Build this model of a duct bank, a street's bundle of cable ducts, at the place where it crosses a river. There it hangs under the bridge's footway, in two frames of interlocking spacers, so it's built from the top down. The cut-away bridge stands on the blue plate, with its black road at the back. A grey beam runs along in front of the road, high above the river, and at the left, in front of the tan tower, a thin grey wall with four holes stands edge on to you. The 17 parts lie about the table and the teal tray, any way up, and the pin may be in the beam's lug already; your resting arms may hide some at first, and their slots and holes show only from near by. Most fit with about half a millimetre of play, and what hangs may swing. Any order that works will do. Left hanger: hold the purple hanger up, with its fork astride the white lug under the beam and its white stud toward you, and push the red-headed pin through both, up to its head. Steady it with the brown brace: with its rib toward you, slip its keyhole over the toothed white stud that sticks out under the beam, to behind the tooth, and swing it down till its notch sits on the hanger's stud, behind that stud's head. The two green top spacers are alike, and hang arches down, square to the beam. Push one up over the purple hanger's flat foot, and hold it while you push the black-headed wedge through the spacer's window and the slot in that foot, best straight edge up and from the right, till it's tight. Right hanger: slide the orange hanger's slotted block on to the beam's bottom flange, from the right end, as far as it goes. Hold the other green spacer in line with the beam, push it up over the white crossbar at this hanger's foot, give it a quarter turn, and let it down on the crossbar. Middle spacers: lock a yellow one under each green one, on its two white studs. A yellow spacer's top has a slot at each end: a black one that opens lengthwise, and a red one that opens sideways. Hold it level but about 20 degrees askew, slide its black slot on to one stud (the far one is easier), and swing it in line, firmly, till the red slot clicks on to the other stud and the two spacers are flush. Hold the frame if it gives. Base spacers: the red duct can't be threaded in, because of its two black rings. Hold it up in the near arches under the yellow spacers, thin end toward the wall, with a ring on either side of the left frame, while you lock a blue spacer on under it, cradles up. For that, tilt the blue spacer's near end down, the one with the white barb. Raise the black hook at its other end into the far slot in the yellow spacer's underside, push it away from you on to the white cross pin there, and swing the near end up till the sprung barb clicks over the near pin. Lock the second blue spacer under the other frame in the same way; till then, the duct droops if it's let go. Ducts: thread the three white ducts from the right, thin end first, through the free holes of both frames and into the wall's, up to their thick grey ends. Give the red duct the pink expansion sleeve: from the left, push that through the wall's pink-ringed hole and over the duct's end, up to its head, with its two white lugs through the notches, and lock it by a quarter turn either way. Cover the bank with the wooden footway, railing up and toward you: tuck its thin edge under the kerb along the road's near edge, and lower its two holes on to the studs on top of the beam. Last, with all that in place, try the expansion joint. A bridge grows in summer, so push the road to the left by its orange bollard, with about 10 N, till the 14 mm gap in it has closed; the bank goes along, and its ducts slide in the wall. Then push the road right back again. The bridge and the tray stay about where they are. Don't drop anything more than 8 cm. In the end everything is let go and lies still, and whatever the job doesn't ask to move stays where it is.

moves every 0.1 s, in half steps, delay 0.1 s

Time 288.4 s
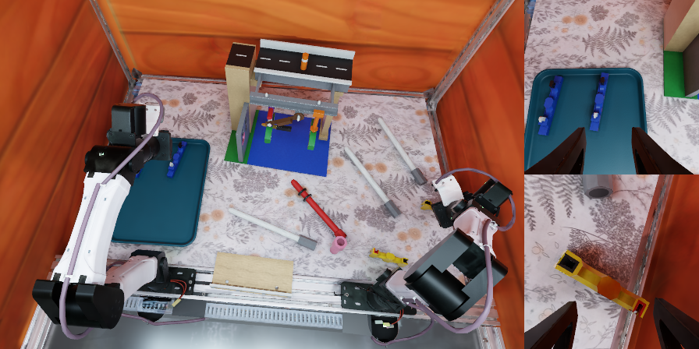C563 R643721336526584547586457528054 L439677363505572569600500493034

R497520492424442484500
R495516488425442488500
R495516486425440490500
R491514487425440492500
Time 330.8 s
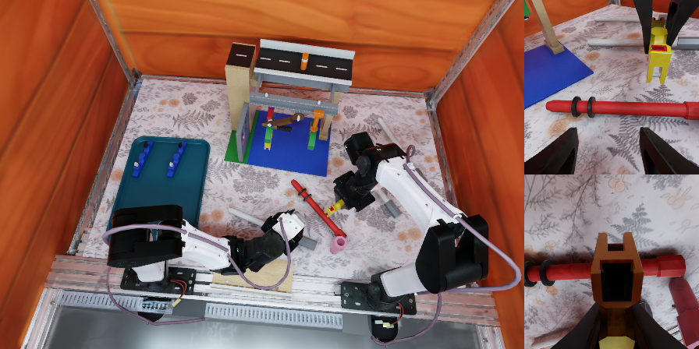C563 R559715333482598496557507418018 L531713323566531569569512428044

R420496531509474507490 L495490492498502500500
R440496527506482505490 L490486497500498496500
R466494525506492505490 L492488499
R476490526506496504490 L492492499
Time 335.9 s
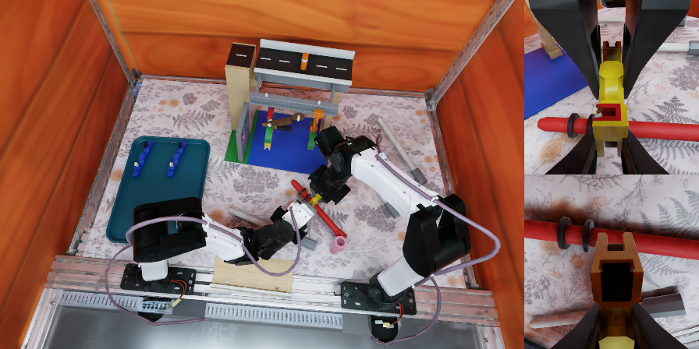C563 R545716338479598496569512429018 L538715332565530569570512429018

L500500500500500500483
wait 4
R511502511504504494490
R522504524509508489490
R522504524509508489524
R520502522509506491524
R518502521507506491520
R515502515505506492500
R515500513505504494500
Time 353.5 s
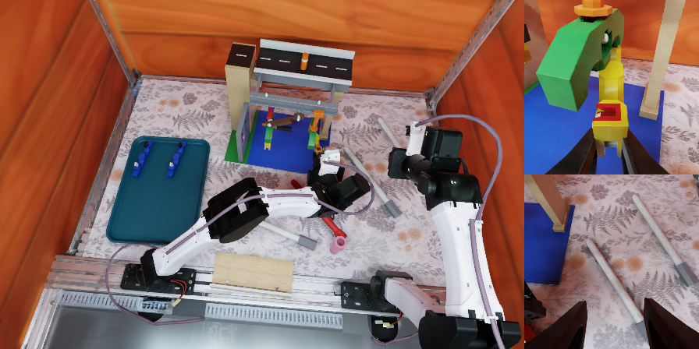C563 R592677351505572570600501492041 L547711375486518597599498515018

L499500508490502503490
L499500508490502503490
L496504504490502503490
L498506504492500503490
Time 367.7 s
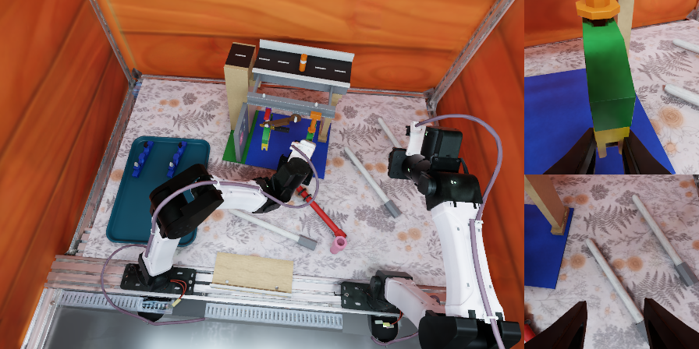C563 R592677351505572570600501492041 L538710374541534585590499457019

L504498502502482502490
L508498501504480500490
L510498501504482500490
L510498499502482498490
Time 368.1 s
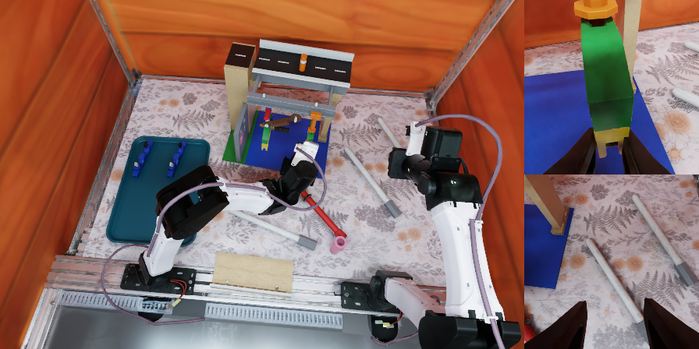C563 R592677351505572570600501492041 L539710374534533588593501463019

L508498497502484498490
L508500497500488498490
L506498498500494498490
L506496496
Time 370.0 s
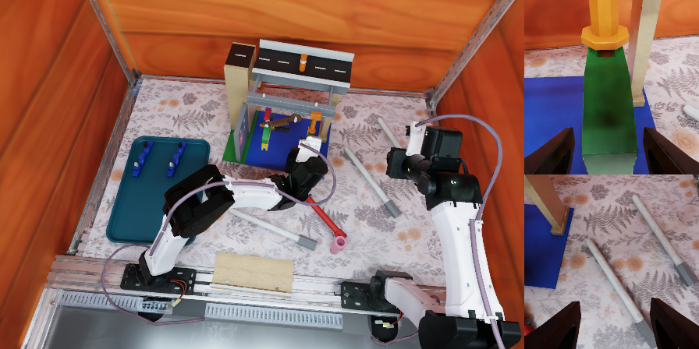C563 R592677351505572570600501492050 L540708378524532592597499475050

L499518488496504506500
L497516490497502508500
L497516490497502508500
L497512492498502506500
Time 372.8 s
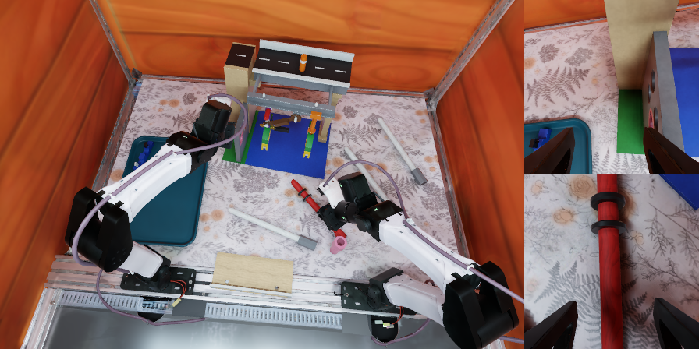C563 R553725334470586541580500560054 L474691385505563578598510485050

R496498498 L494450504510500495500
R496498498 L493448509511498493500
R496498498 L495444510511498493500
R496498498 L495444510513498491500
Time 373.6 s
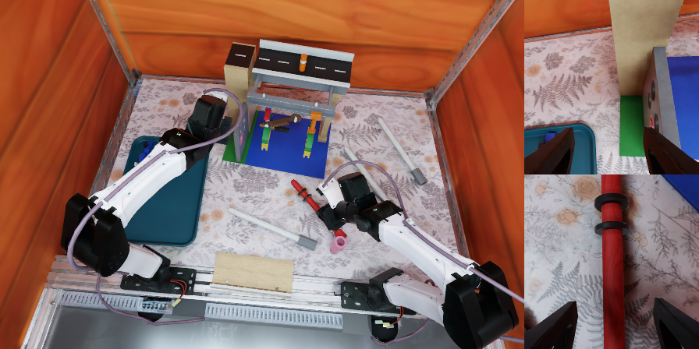C563 R552725334469586541580500561054 L473685385507560579598509484050

L500504502
L500504502
L500504502
L500504502
L500504502
L500504502
L502504502
L502504502
L502504502
hold
L502504502
L502504502
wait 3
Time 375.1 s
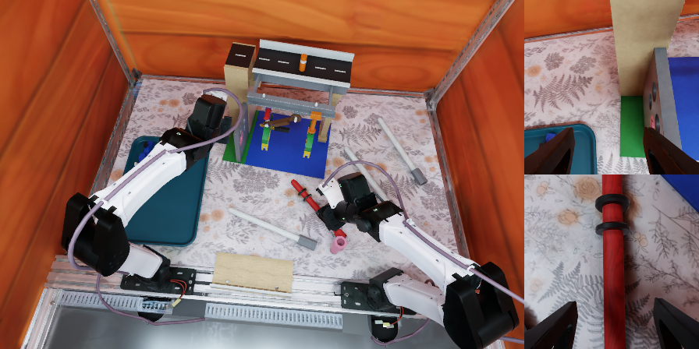C563 R552725334469586541579500561054 L473685386507560579598509485050

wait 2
R504504506502504498500
R507508509502506496500
R503514512504506498500
R499518516502506498500
R497524516
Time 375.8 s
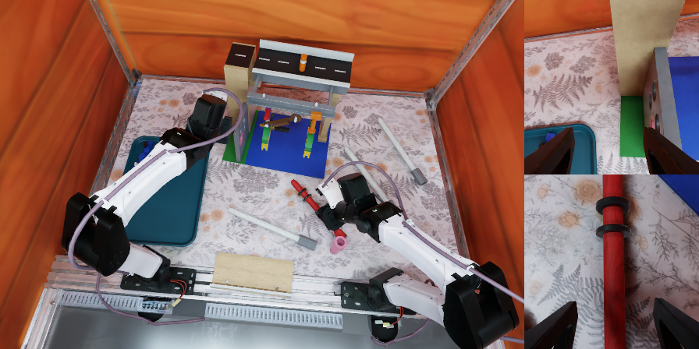C563 R551725335468585542579500561054 L473685386507561579598509485050

R495526518500506496500
R497526518500506496500
R499524518502506498500
R501524518502508498500
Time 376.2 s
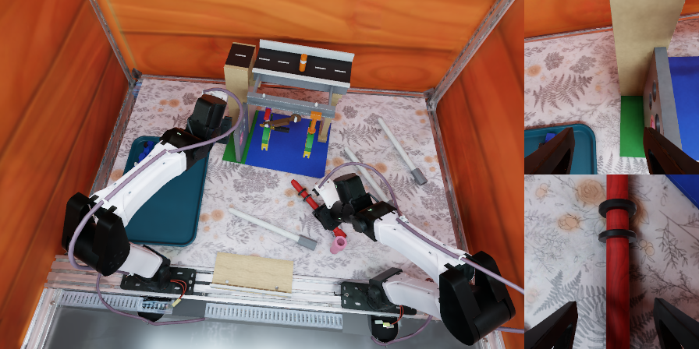C563 R550728336467585542578500562054 L473685386507561579598509485050

R503522516500508496500
R501522516500508496500
R503520516500508496500
R501520516500508498500
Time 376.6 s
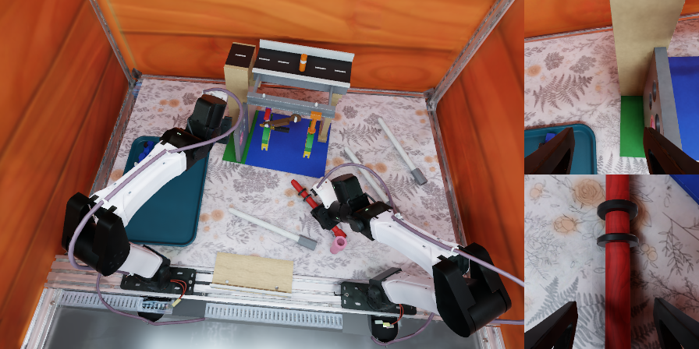C563 R549731337467585542578500562054 L473685386507561579598509485050

R501522514500506498500
R501524510498506498500
R499524510498504498500
R499520508
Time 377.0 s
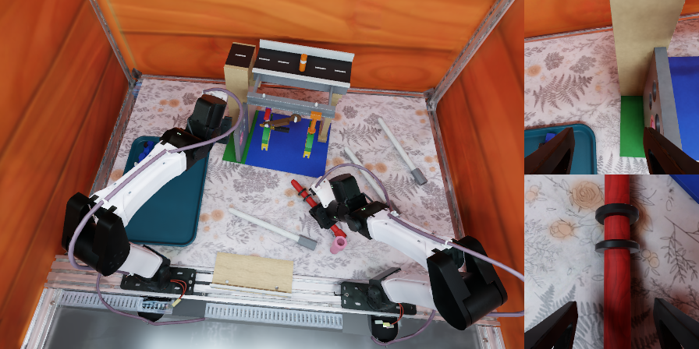C563 R548732339467584542578500562054 L473685386507561579598509485050

R498518506
R500514504
R504514504496504498500
R506514504496506498500
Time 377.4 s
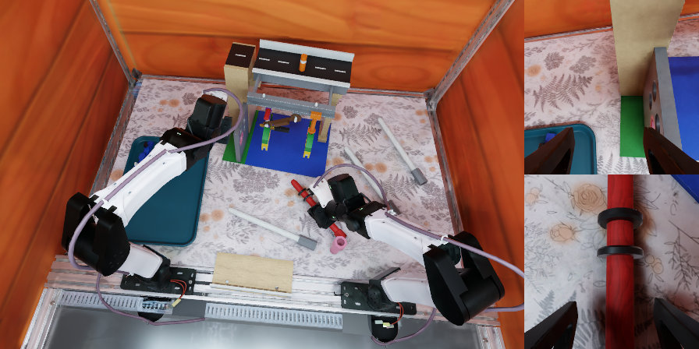C563 R547733339466584543578499563054 L473685386507561579598509485050

R506514504496506496500
R508514503496506496500
R508510503496506498500
R504504504
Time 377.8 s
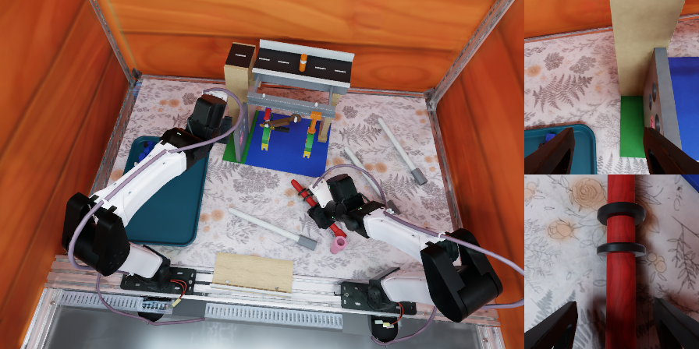C563 R547735339467585541578500563054 L473685386507560579598509485050

R502500504
hold
R502498504
R502498504
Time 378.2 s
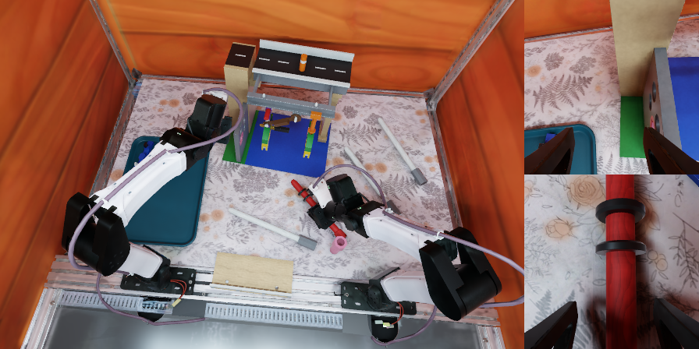C563 R547735339467585541579501562054 L473685386507560579598509485050

hold
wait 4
R500498502502500500460
R500498502502500500460
R500498502502500500463
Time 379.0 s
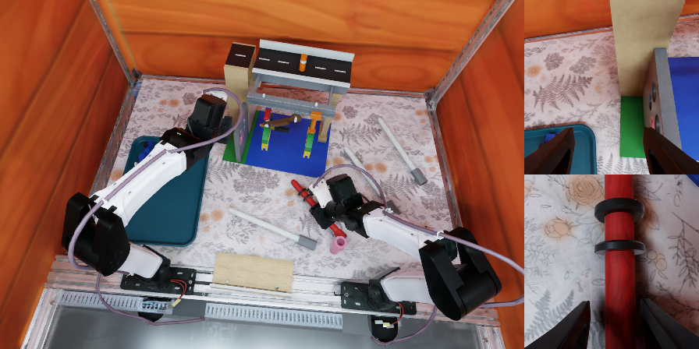C563 R547735339467585541579501562036 L473685386507560579598509485050

R500498502500500500480
R500498502500500500480
R500498502500500500481
R498498500
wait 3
R498480504
R496462504502500500490
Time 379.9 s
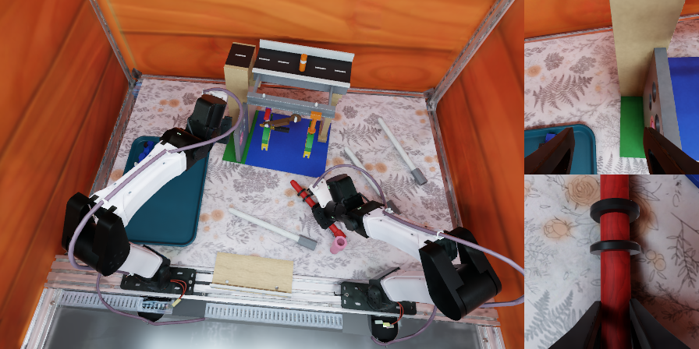C563 R547735339468585541579500561020 L473685386507560579598509485050

R498438504
R500420498
R495408492500494502490
R491408489496488504490
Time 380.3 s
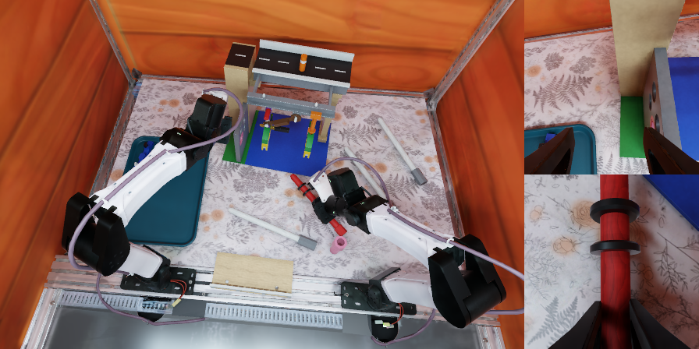C563 R547729341467584543579500561020 L473685386507560579598509485050

R474446500496472502490
R459480513496460500490
R438520523494440498490
R424542532494424498490
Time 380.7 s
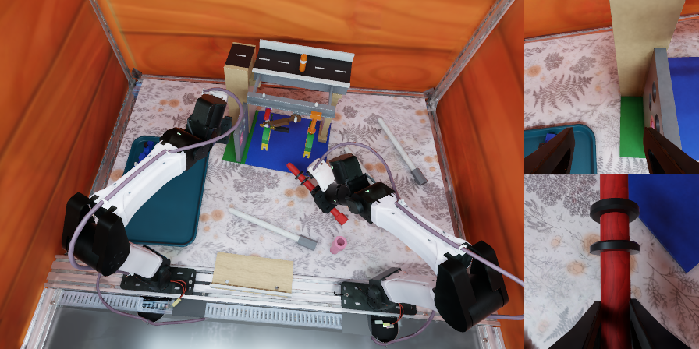C563 R543718345463583542573498568020 L473685386507560579598509485050

R422540530496422500490
R424528528500424504490
R435512517503438508490
R448506506503450508490
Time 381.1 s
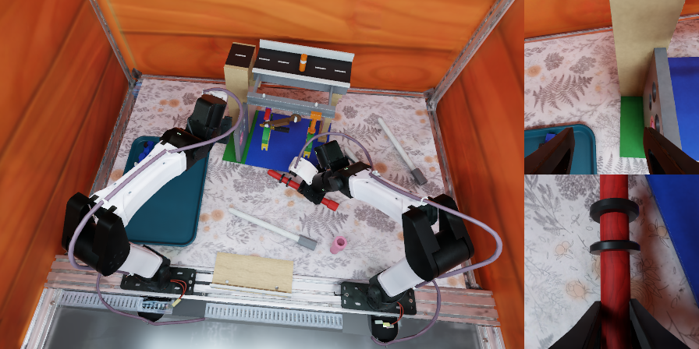C563 R534726352457587525549499587020 L473685386507560579598509485050

R467500491501466508490
R477498484496478506490
R482496481496484506490
R483496483495488506490
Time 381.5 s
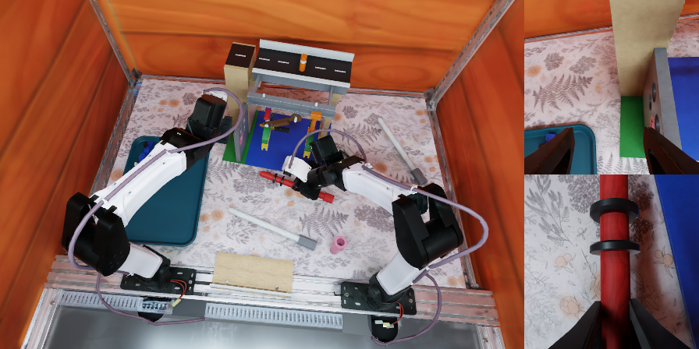C563 R531727354454586521537497593020 L473685386507560579598509485050

R484496481495488506490
R484496481493490507490
R489498485492492505490
R493500489494494504490
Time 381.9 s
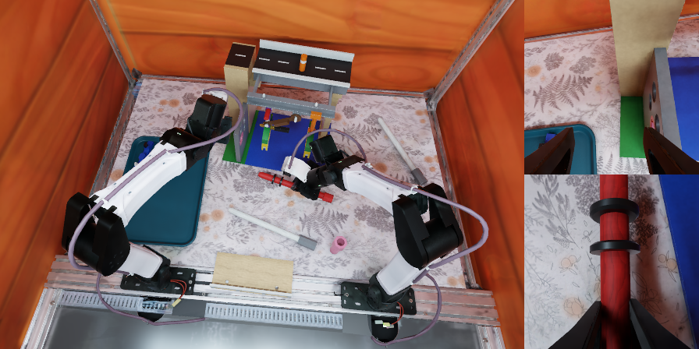C563 R530727354452585520535498594020 L473685386507560579598509485050

R495502492
R500502494
R500504496
R502504498
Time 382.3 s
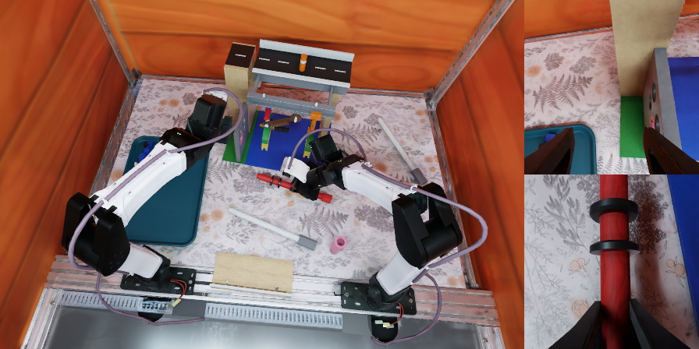C563 R529726352449585517532500595020 L473685386507560579598509485050

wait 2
R502508500
R502514500502502500490
R502514500
R504518502504502498490
R506524502
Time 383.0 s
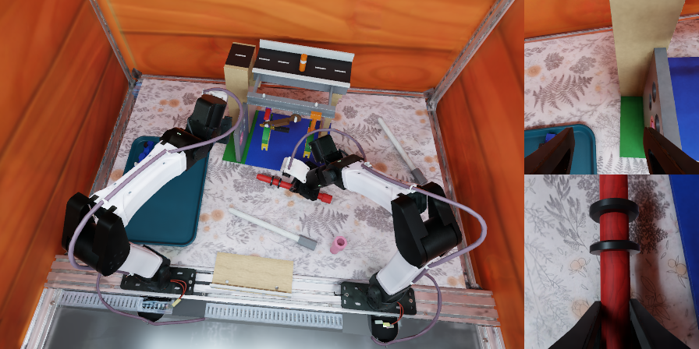C563 R528727352449585516532501595020 L473685386507560579598509485050

R510530503504504496490
R510528503504504496490
R508526505504504496490
R508526505506506496490
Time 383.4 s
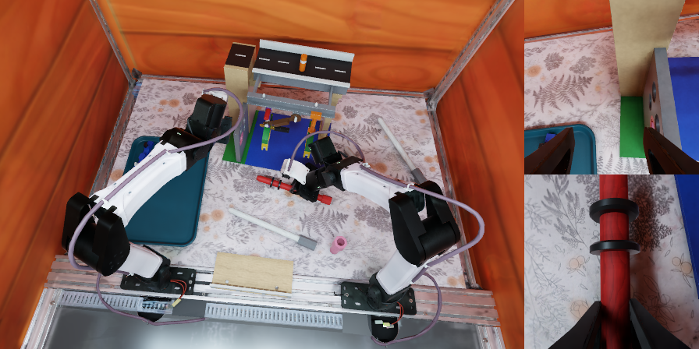C563 R529729352450585516532501595020 L473685386507560579598509485050

R508530505504506496490
R510530503504506496490
R510530505504506496490
R508530505504506496490
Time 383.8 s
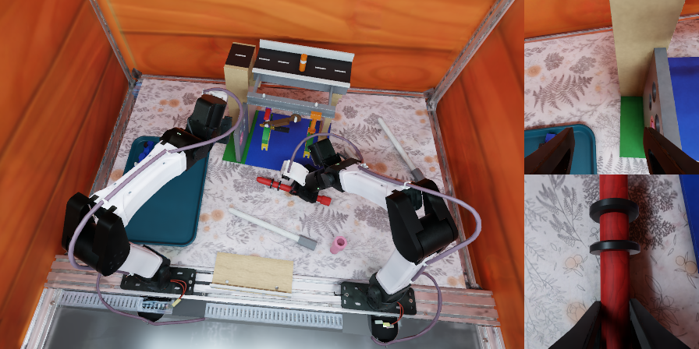C563 R529731352450585516532501595020 L473685386507560579598509485050

R508528505504506496490
R508526505506506496490
R510524503506506496490
R508522503504506498490
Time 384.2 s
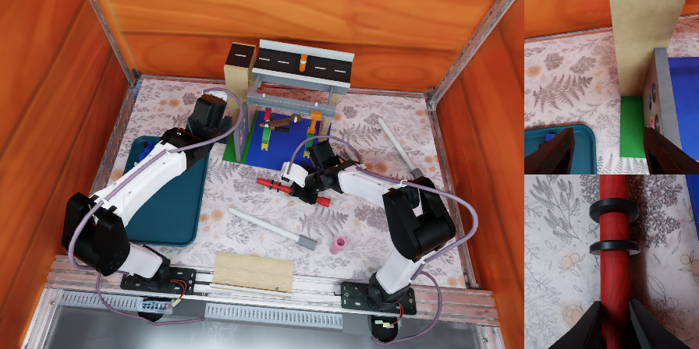C563 R529734352450585516532501595020 L473685386507560579598509485050

R506522504504504498490
R506520504
R506518502502502498490
R504516500
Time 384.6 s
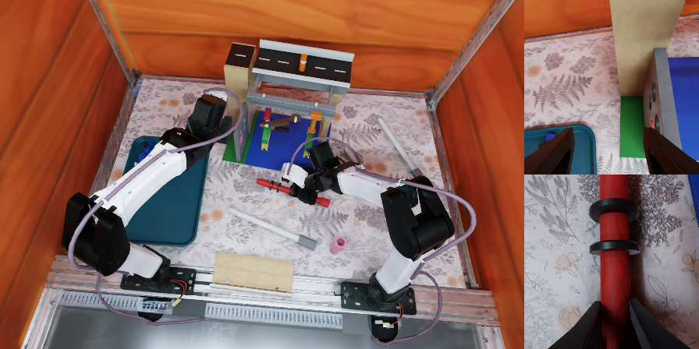C563 R529735353450585517532500595020 L473685386507560579598509485050

R504514498500502498490
R500500500500500500490
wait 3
R499486512504502502522
R498472524510504503522
R498472522510502503519
R497476518508502503500
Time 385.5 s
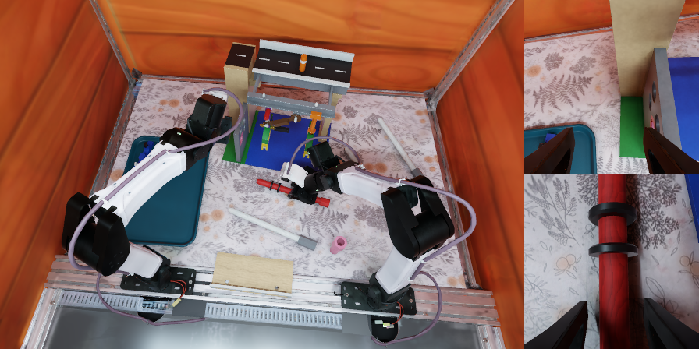C563 R528734353449584517532500595040 L473685386507560579598509485050

R499480514506502502500
R499480512506502502500
R504472500502500502500
R513466487498498502500
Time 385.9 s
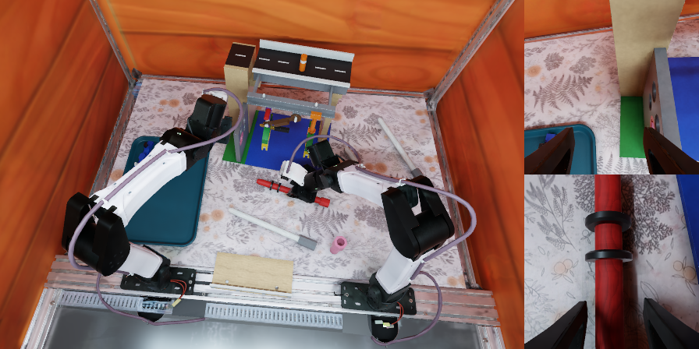C563 R528734354449584518532499595040 L473685386507560579598509485050

R525448482
R535428483
R548436476503500508509
R558452467501498510509
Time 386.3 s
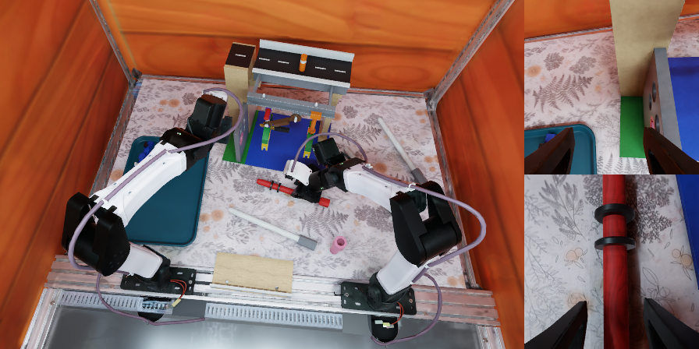C563 R531728352448584517532501595042 L473685386507560579598509485050

R571480462508498521513
R583506455511496531508
R598524450518496545508
R605518457527494556500
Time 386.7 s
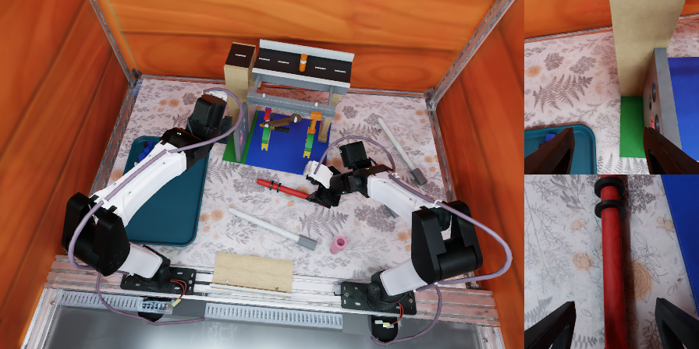C563 R545726348441578520535503594057 L473685386507560579598509485050

R591512460531494558500
R573504460530490554500
R539500467527486540500
R519504468521484530500
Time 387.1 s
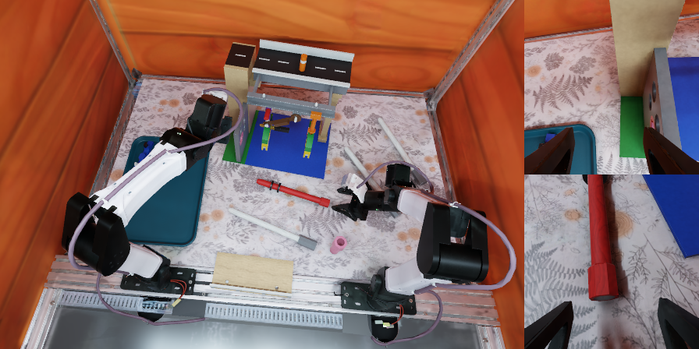C563 R563730344425559530539503592060 L473685386507560579598509485050

R499500468512486521500
R489500469503490516500
R488498473499494510500
R490500477495496508500
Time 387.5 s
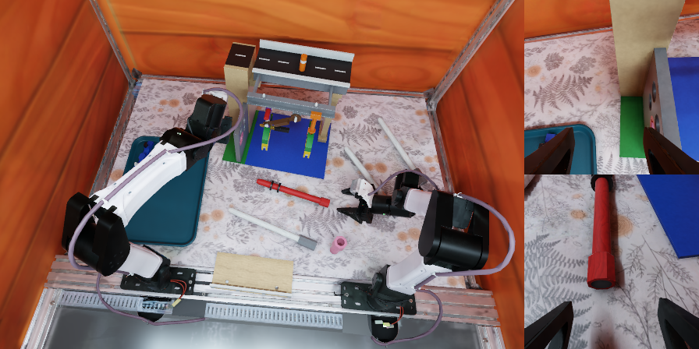C563 R566730343419550531534496594060 L473685386507560579598509485050

R490502477493498509500
R492502477491500509500
R492504481491500507500
R495506482490500505500
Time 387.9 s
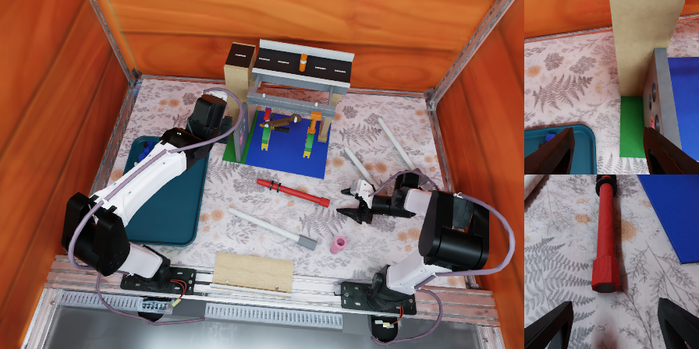C563 R565729342418549530533496594060 L473685386507560579598509485050

R495506486492500503500
R497504492
R500504496
hold
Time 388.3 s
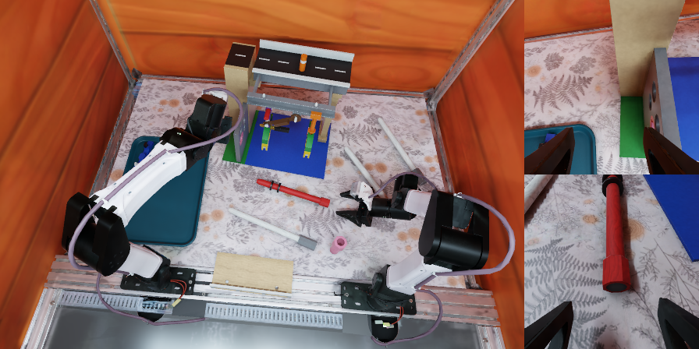C563 R564730340417548529533500595060 L473685386507560579598509485050

hold
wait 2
R496504498
R492508497
R490510499
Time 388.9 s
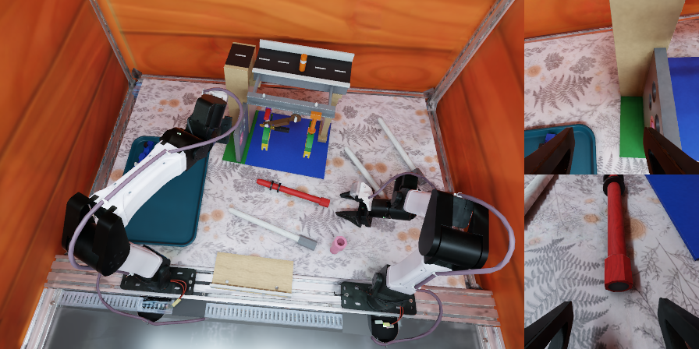C563 R564730340417548528533501595060 L473685386507560579598509485050

R491506509506500500500
R491504517508500499500
R489504517508498499500
R487502515506498500500
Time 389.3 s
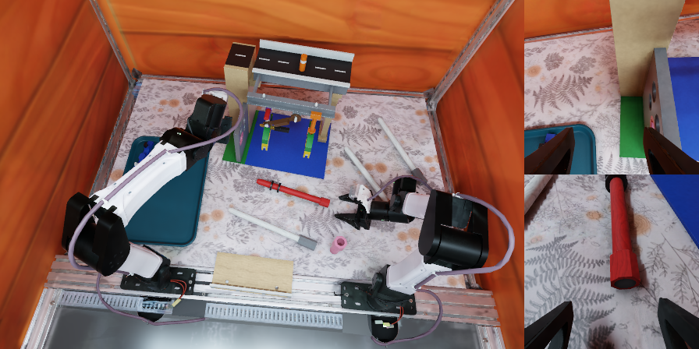C563 R564731339417548528534502594060 L473685386507560579598509485050

R487502515506498500500
R487502515506498500500
R487502515506498500500
R487502515506498500500
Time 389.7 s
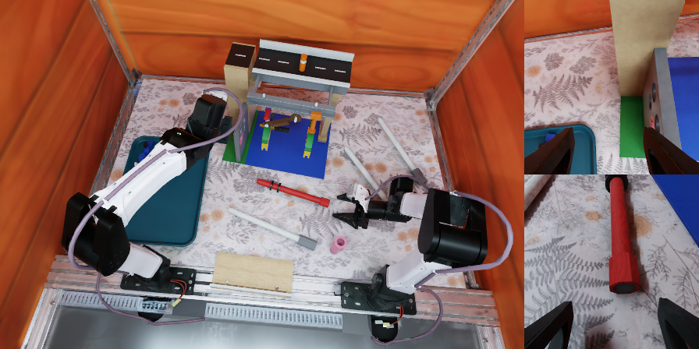C563 R562732339417548528533502594060 L473685386507560579598509485050

R485502515506500500500
R485502515506500502500
R487502515506500502500
R491504519506500498500
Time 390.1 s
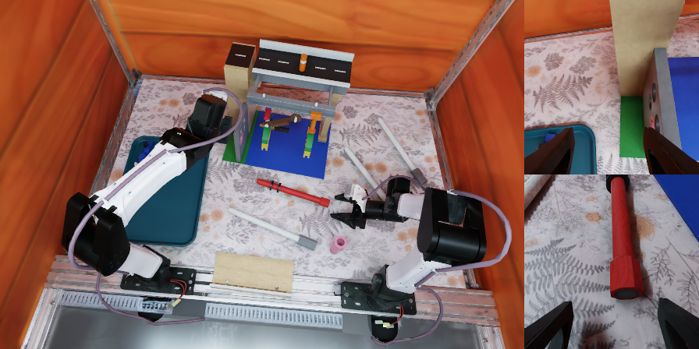C563 R561733340417548528533502594060 L473685386507560579598509485050

R493506517505500494500
R493506517505500494500
R493506515505500494500
R493508515505500494500
